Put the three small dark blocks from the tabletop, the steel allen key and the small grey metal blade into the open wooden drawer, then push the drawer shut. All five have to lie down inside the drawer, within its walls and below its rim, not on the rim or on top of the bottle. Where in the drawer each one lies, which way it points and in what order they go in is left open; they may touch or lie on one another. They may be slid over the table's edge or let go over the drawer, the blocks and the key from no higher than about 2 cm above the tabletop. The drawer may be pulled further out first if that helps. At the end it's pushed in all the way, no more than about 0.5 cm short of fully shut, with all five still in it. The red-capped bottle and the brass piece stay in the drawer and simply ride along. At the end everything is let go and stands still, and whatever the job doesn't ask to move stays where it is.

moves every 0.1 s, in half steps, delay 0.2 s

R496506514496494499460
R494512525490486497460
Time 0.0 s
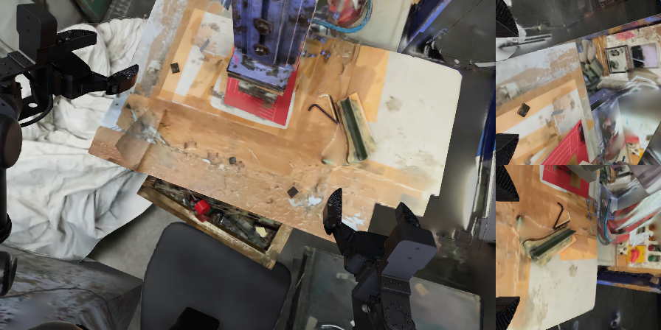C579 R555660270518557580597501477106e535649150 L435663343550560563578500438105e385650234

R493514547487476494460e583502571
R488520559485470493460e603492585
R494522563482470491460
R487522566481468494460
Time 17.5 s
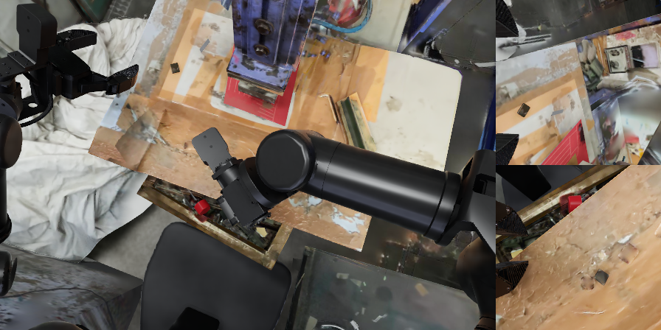C579 R496686266500600499585501553030e563590242 L435663343550560563578500438105e385650234

R484496571502520499500e470516517
R487500542501512502500
R491500535501510502500
R491500535500510500500
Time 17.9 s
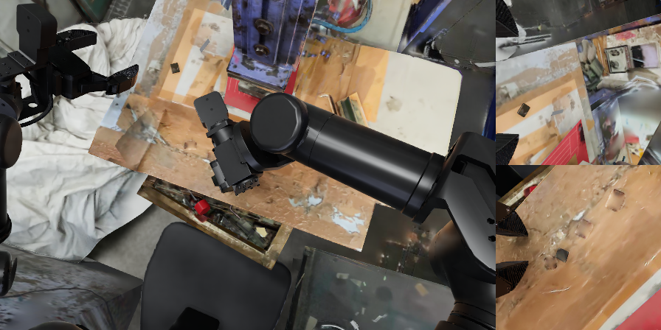C579 R494685279500600500591500541030e557591246 L435663343550560563578500438105e385650234

R491498535500510500500
R493498528500508500500
R496498525502506499500e489516504
R494498519502504499500e490518501
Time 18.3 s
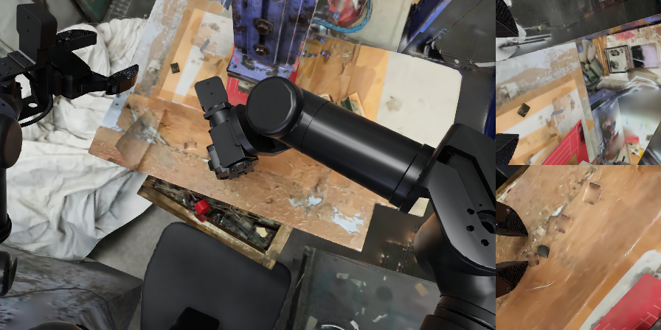C579 R492686285500600499594500535030e554592248 L435663343550560563578500438105e385650234

R493500515499504503500
R494500515500504500500
R497500516500504500500
R494500515500504500500
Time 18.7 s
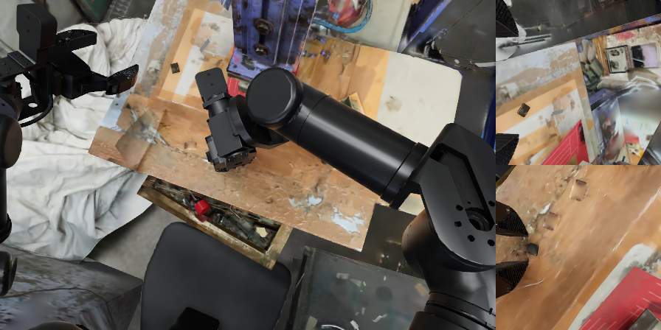C579 R491685289500600500595500532030e551593249 L435663343550560563578500438105e385650234

R499500509
hold
Re501510497
Re501510497
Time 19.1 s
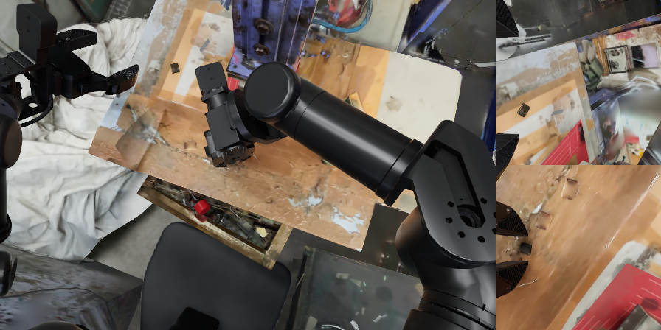C579 R490685291500600500596500530030e550594249 L435663343550560563578500438105e385650234

hold
R503498503
R503498503
hold
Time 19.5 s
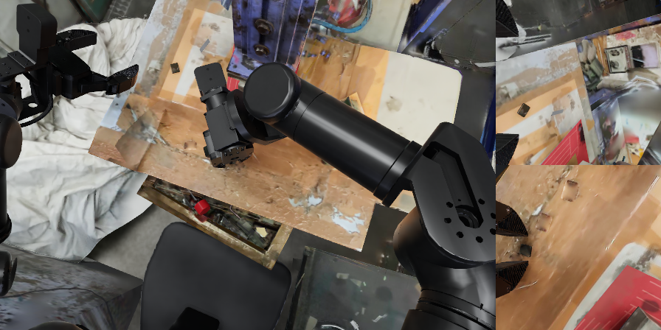C579 R490686291500600500596500529030e550595249 L435663343550560563578500438105e385650234

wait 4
R499510498500500500508
R497516497500500500508
R496518495498500501507
R496516495
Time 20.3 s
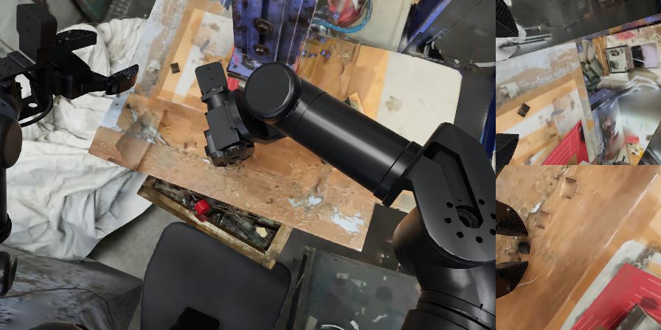C579 R491686291500600500596500530033e550595249 L435663343550560563578500438105e385650234

R496510495
R494510496e499518496
R496514499e499522496
R492512496
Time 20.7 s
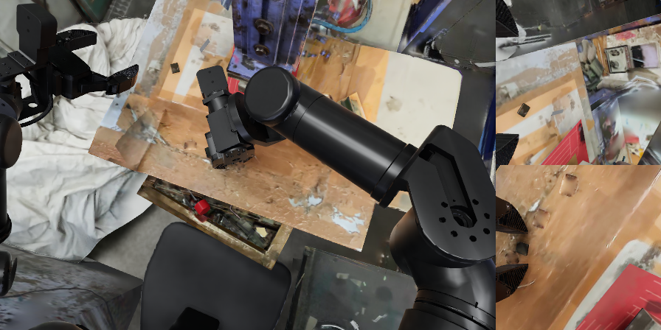C579 R491689291500600500596500529037e549597249 L435663343550560563578500438105e385650234

R495508498
R495504498501500502463
R495502498500500500463
R497502499500500500473
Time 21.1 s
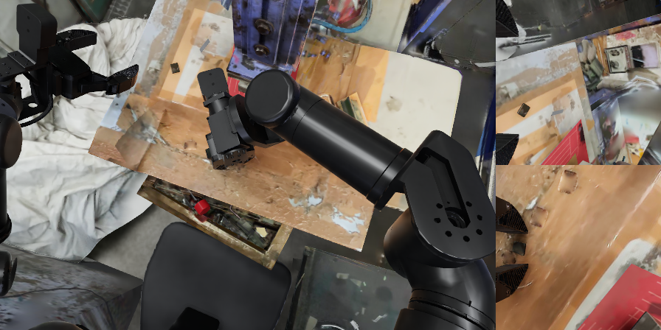C579 R490690291500600500596500529033e549599248 L435663343550560563578500438105e385650234

R497502499500500500484
R497502499500500500484
R497502499500500500484
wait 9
R501486485
R504470473
R508470455
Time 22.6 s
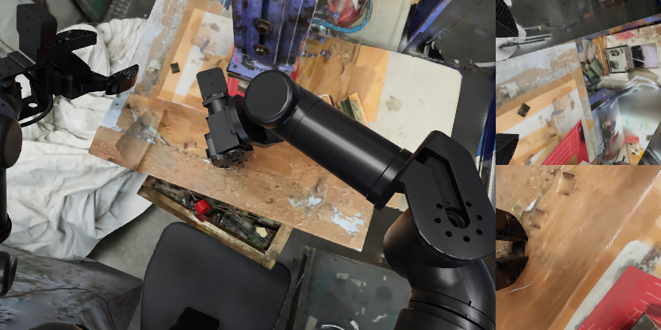C579 R490690290500600500596500529018e550599248 L435663343550560563578500438105e385650234

R510478442
R506486439
R505492435
R506496432
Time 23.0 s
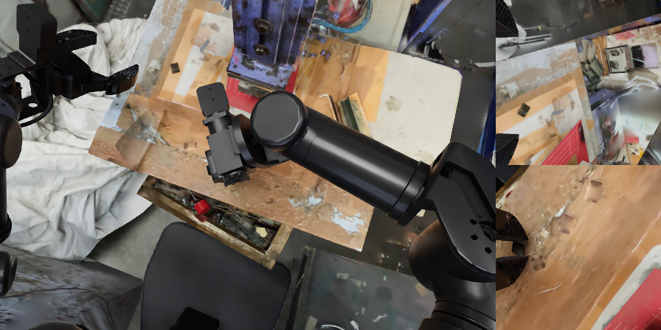C579 R491686281501600500596499529018e558599244 L435663343550560563578500438105e385650234

R507498434
R505498458e521484488
R504504469e515480495
R511504475
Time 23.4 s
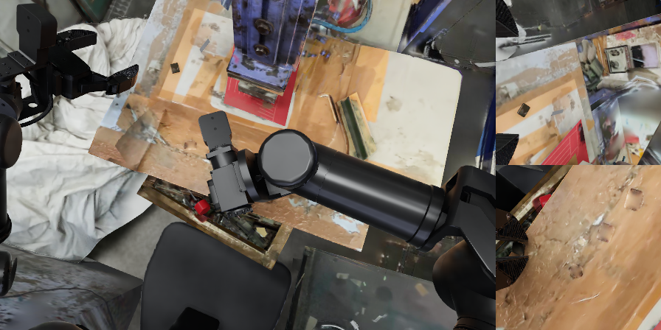C579 R492686268500600500596500529018e565600239 L435663343550560563578500438105e385650234

R508506474
R506506479
R504506480
R503504484e506484500
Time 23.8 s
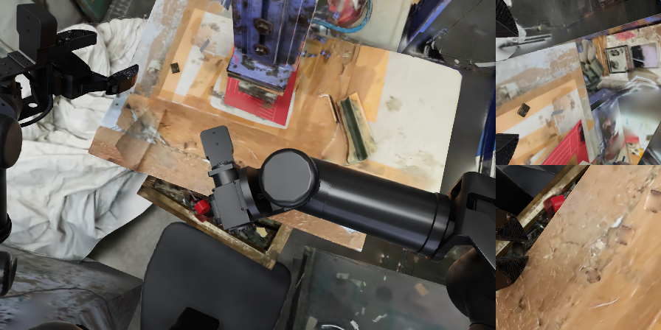C579 R493688262500600500596500529018e567599238 L435663343550560563578500438105e385650234

R504502486e503478503
R508500491
R503500490
R504500492
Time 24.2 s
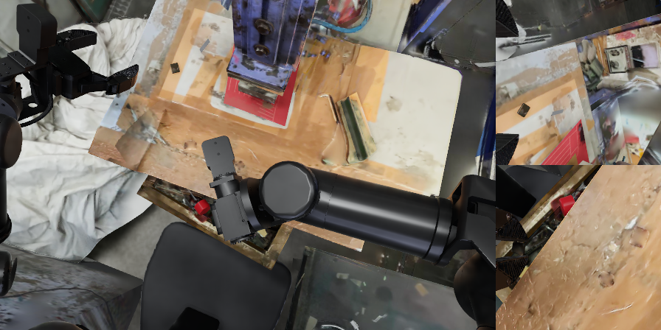C579 R493689259500600499596500529018e568598237 L435663343550560563578500438105e385650234

R503500497500500500516
R502500499500500500516
R503498501500500500513e499486504
R503498501500500500506e499484504
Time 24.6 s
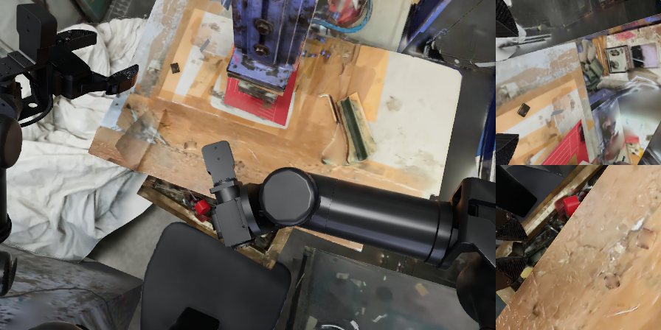C579 R494689257500600500596500529022e569598237 L435663343550560563578500438105e385650234

R502496506
R499496503
R499496503
hold
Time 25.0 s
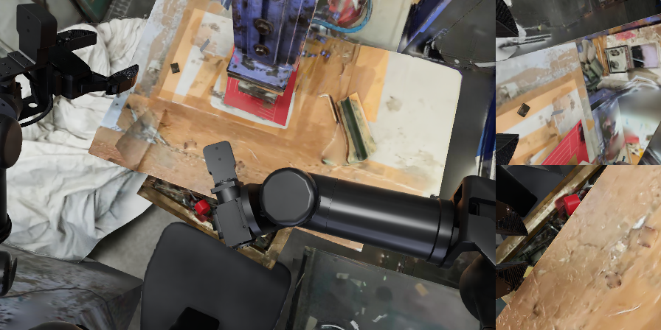C579 R494690257500600500596500529032e569596237 L435663343550560563578500438105e385650234

hold
hold
hold
hold
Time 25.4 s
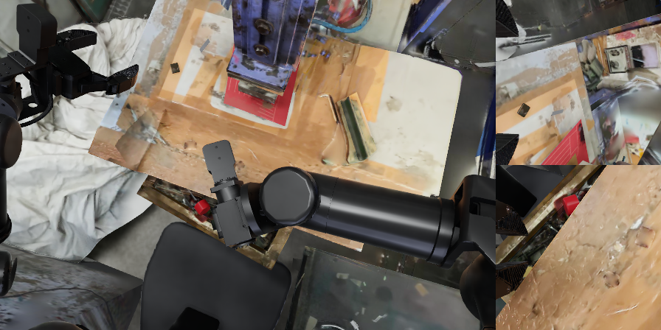C579 R494689257500600500596500529032e569596237 L435663343550560563578500438105e384650234

R514486497 L505506502496504506460
R526472495 L511512502491508511460
R551472495 L519516506487512517460
R566480494 L523520507486514520460
R562486496 L520514508489512517469
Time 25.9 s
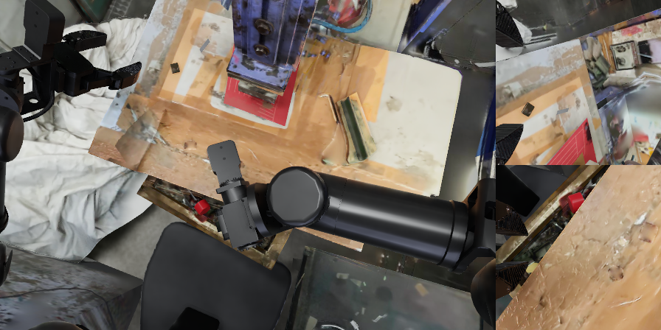C579 R497686256500600499595500530032e572594235 L436665343548565558576502435080e383648239

R563490493 L519516506489512517480
R569492491 L521518506486512520489
R569492491 L521516506488512519500
R567492492 L516514509488510519500
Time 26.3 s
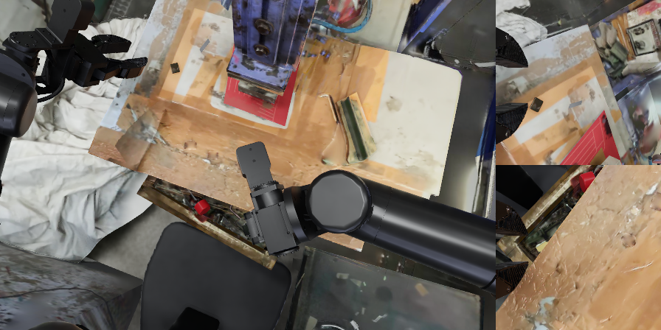C579 R510683255500600499595501530032e580590227 L440669344544576547570505428042e380641253

R571492491 L511516509486510522500
R569492491 L508514512486510522500e495422578
R567492492 L511514513488512519500
R571490491e527502442 L518518509486512520500
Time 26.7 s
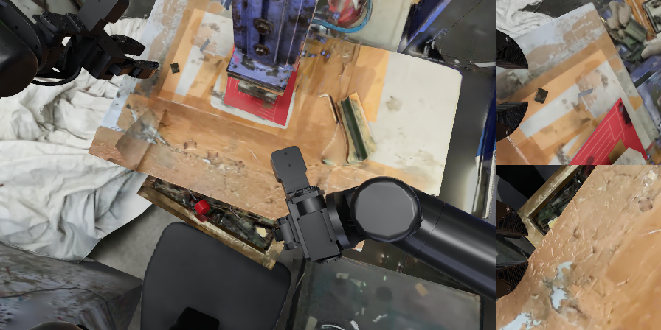C579 R523682252500600499595501530032e587587216 L445673344537586536563506422040e376628267

R570492493e524504445 L516516509488510519500
R568494494 L513514513488512521500
R571492491 L516518509486512522500
R568490494 L516516509488512519500
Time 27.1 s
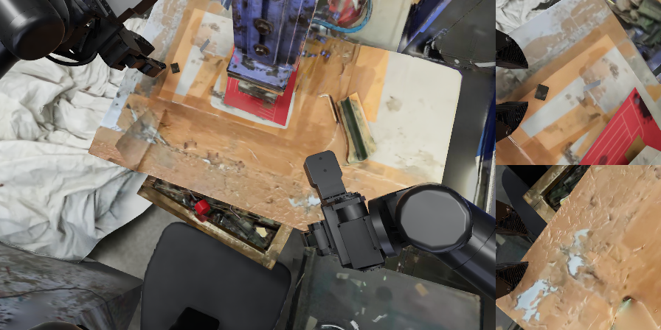C579 R537680250500600499595501530032e591586206 L448677345527593524555505417040e381616280

R563490498 L514514510491510516500
R556492498 L511512509493508515500
R548494498 L512510504492508513500
R537494498 L508506506493508511500e533460522
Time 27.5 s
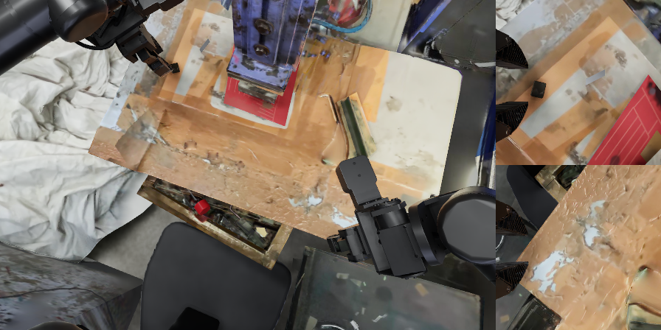C579 R549679248499600499595501530032e594585198 L451681346517598513548504412040e390607288

R531496498 L504506507496506508500e525462519
R523496500 L501502508498502507500
R513498502 L504506505494504508500
R507498502 L510508503492506509500
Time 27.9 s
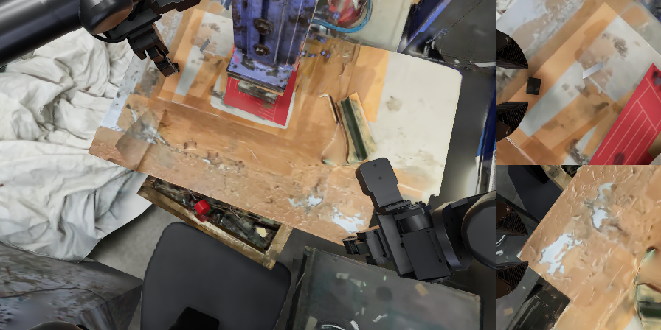C579 R556678247500600499595501530032e595584194 L453683346511599508543503410040e397601292

R505498502 L509508508495506510500
R505500502 L506508506495506510500
R503500503 L506508506495506510500e546470512
L506506506495504510500e544470510
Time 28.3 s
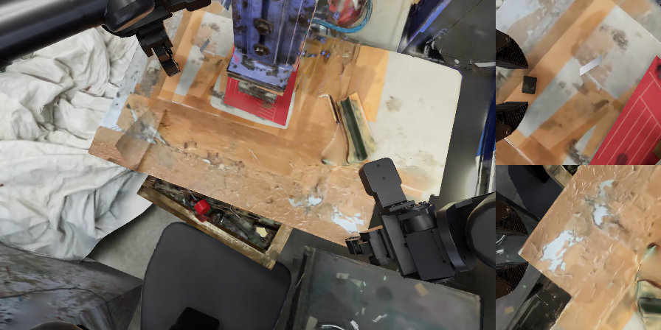C579 R556678247500600499595501530032e595584193 L454685347505600503540500408040e404598295

L499500511498502507500
L498498505
L497498503
hold
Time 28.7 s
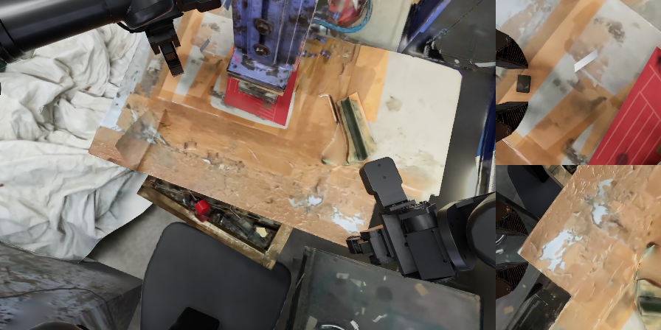C579 R557678247500600499596500530032e595584193 L456686347500600499537499407040e410594296

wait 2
L498508501
L498516501
L499520498
L499520498
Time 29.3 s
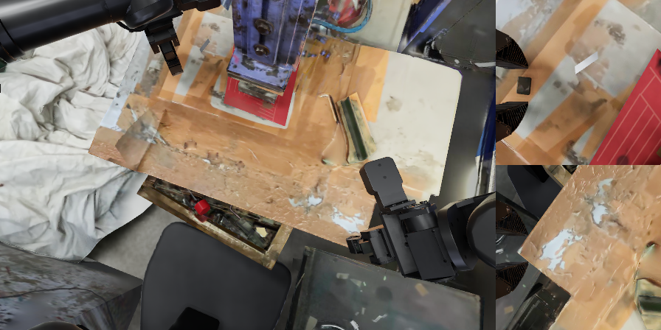C579 R557678247500600500596500529032e595584193 L455686348500600500537499407040e410594296

L502512499
L502510499
L501514497
L501514497e503492501
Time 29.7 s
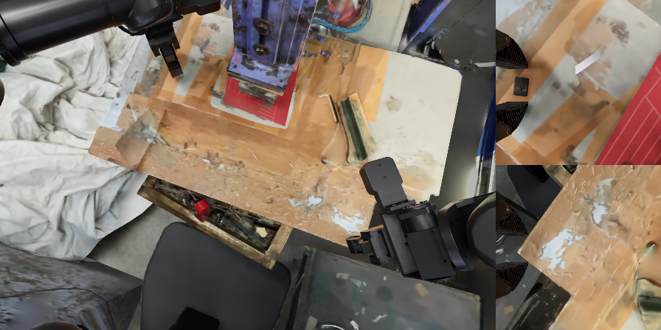C579 R557678247500600500596500529032e595584193 L455689348500600500537499407040e411595296

L501512497e505490502
L499502504503500501460
L500502500500500500460
L503502497500500500470
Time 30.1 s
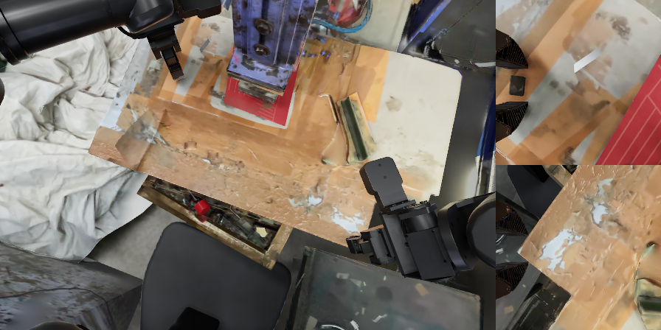C579 R557678247500600500596500529032e595584193 L455691348500600500537500407035e411595296

L501502497500500500476
L502502495500502500476
L502502495497502499476
hold
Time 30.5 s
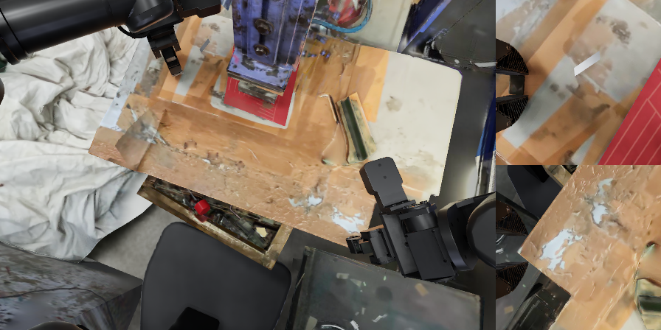C579 R557678247500600500596500529032e595584193 L455691348500600501537501407025e411595296

hold
hold
hold
L493486486
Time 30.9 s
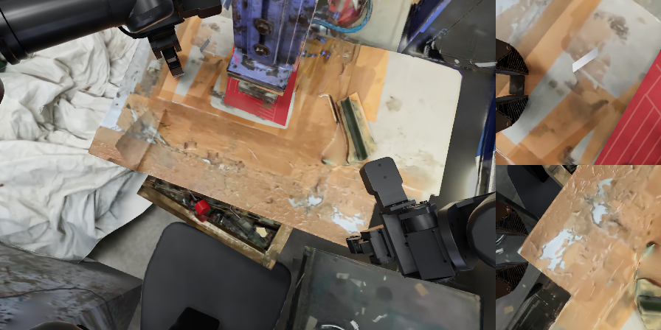C579 R557678247500600500596500529032e595584193 L456691348501600500537499407025e411594296

L488468472
L488468453
L493476441
L489488430
L492494429
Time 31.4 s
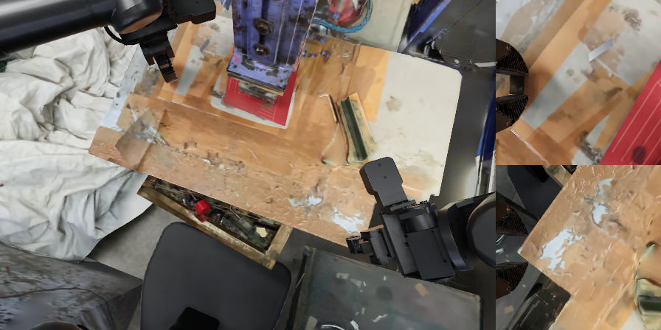C579 R557678247500600500596500529032e595584193 L452687340499600500537500407025e404594295

L494496428e460508488
L496498427e463498491
L494496464
L500496462
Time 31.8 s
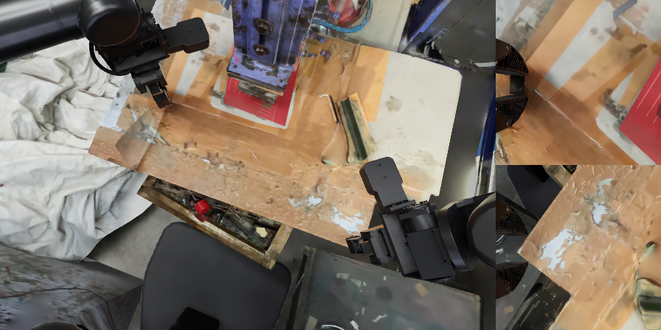C579 R557678247500600500596500529032e595584193 L450686325500600499537499407025e395597293

L503498442
L504500425e474490492
L502500457e483474500
L500498464
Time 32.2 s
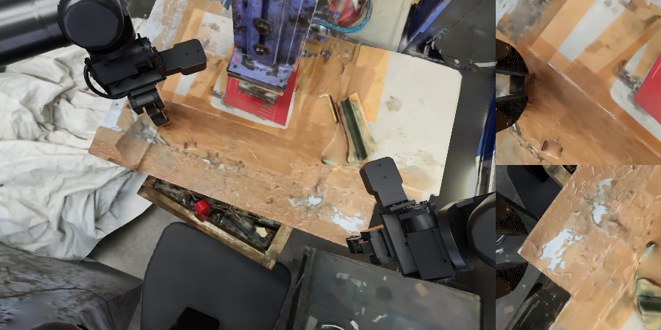C579 R557678247500600500596500529032e595584193 L450686314500600499537499407025e391598291

L512496447
L516498429
L509498459e494480502
L514498461e501480504
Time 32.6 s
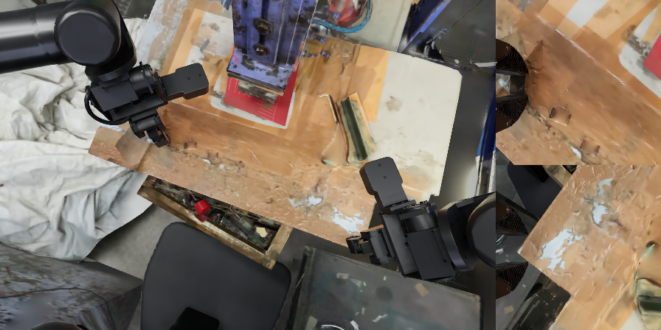C579 R557678247500600500596500529032e595584193 L451686303500600499537499407025e388596291

L521496450
L527498431
L520498459
L526498464
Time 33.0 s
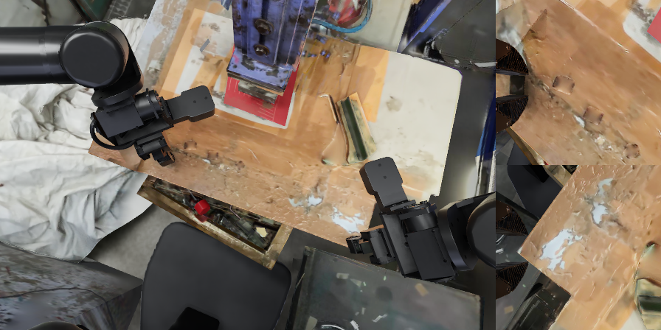C579 R557678247500600500596500529032e595584193 L454686293500600499538499407025e388594291

L537496454
L546498436
L527498461
L530500464
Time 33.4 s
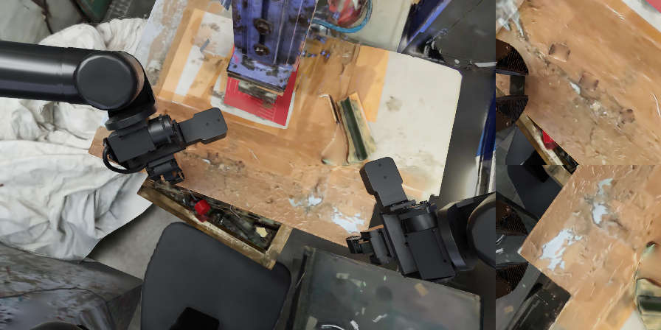C579 R557678247500600500596500529032e595584193 L460686283500600500538500407025e391595292

L545500457
L554500441
L532500464
L534500469
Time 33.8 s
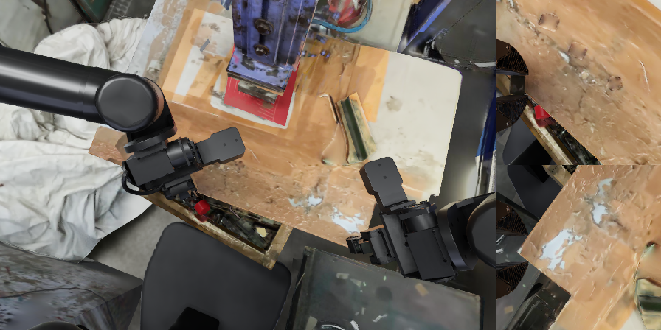C579 R557678247500600500596500529032e595584193 L468686275500600500538500407024e398596294

L549500464
L557502455
L536502471
L531506479
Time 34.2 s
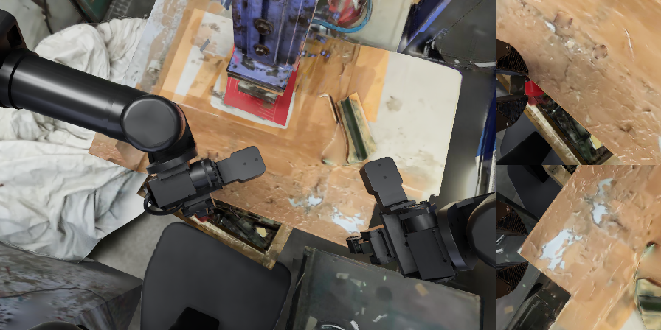C579 R557678247500600500596500529032e595584193 L476686267500600500537500407024e406598295

L532510483e539496502
L530510481e539492503
L524506490
L521504493
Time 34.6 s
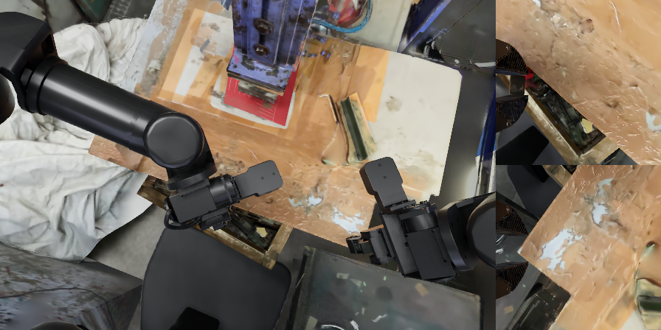C579 R557678247500600500596500529032e595584193 L482688262500600499537499407024e414600295

L518502492
L516504490
L516504490
L514504493e522488501
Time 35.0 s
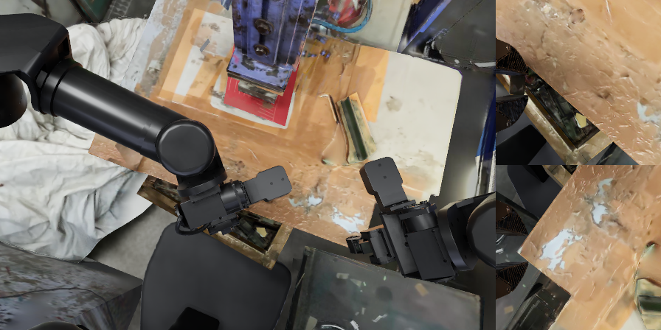C579 R557678247500600500596500529032e595584193 L486689261500600500537500407024e418599295

L514502493e522486501
L509500501502500499516
L507500502502500499516
L505498502502500499514
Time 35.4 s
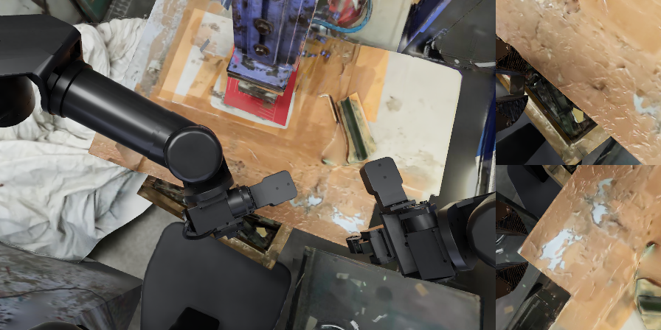C579 R557678248500600500596500529032e595584193 L488690259500600499537499407025e421599295

L504498501500500500506
L503498501
L505496502
L503498501
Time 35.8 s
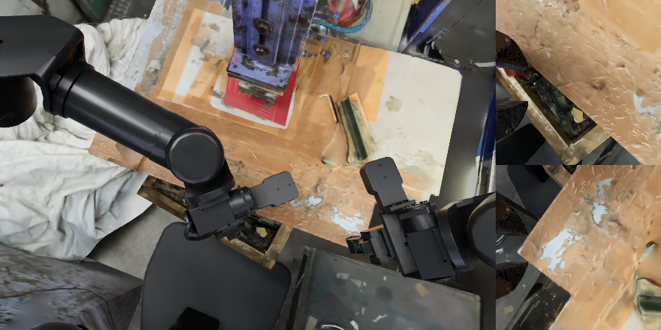C579 R557678248500600500596500529032e595584193 L488690259500600500537500407039e422599295

hold
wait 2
L489486512501496497487
L479472524503494497487
L464476544503492497490
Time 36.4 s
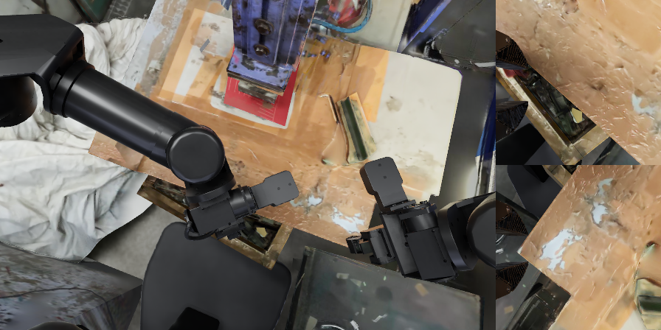C579 R557678248500600500596500529032e595584193 L488690259500600500537500407038e421598295

L457488553503490497500
L454494556505488496500
L457496553504490494500
L458498557504490494500
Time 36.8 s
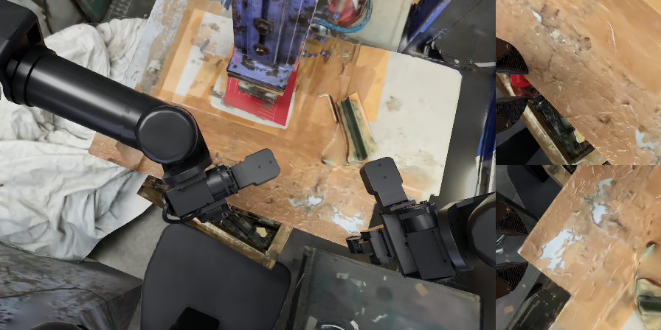C579 R557678248500600500596500529032e595584193 L481686268502600502543501410027e410595296

L457498561505488496500
L462498562505488496500
L465498565504488494500
L466498567504486494500
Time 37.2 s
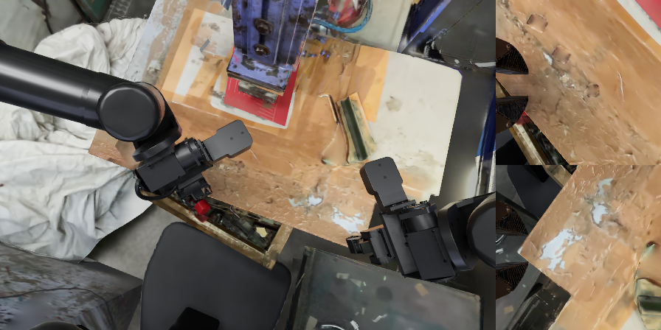C579 R557678248500600500596500529032e595584193 L472686280505600505550502413027e397593294

L469498570505486496500
L473500570505486496500
L474500572504486494500
L478498573504486494500
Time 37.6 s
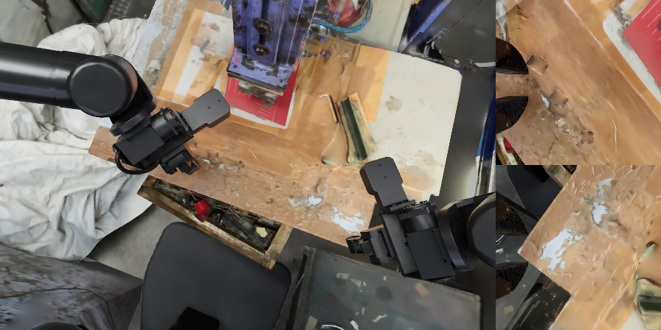C579 R557678248500600500596500529032e595584193 L466686293508599509557502418027e389591292

L484498575507486496500
L486498577507486496500e487508494
L488500576504486494500e492512496
L493502572502486495500
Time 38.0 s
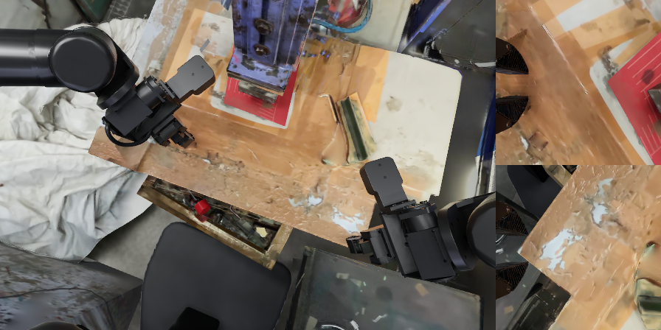C579 R557678248500600500596500529032e595584193 L462686308511598513565503424027e385590290

L493502572505486496500
L502502573505486496500
L506500574504486494500
L508500573504488494500
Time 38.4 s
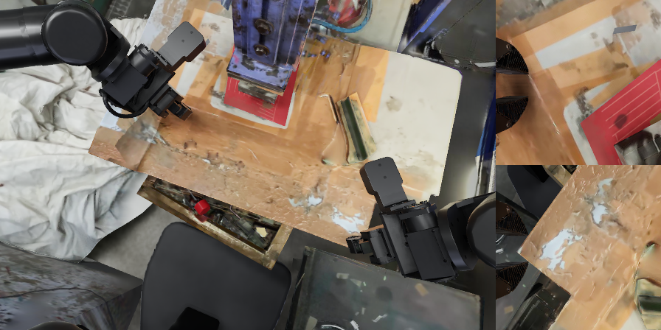C579 R557678248500600500596500529032e595584193 L461686322513598517572503430027e385591290

L511500575505488496500
L517498574505488496500
L518498572505488496500e535514509
L520498571505488496500e539518510
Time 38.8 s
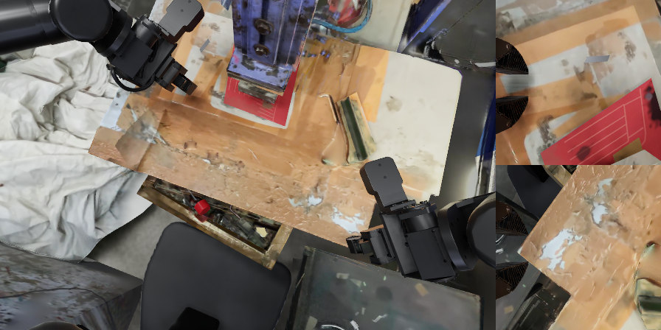C579 R557678248500600500596500529032e595584193 L463686337515597521577502437027e390592292

L525504566504488494500
L523504560502488495500
L514502540501492497500
L514502533502494499500
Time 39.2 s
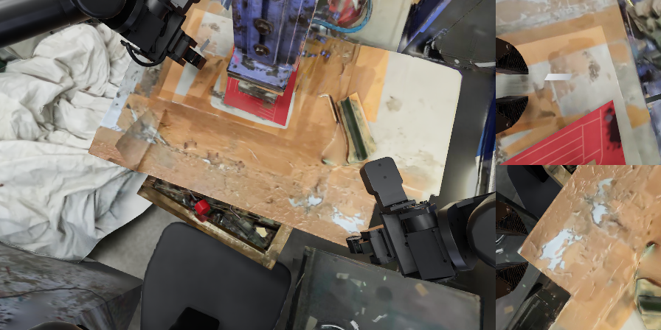C579 R557678248500600500596500529032e595584193 L468685351517595526582501443027e398594294

L514502533502494499500
L513502532504494499500
L508502525
L508504518
